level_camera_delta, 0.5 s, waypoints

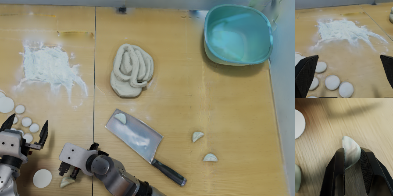R -101 828 35, -65 72 25, 37 0 93, 17. L -203 760 121, 19 32 93, 98 -1 -19, 82. Camera 839, 14 96 25, 99 -15 0

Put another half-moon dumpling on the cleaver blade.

R506472502500501501497 L500500500
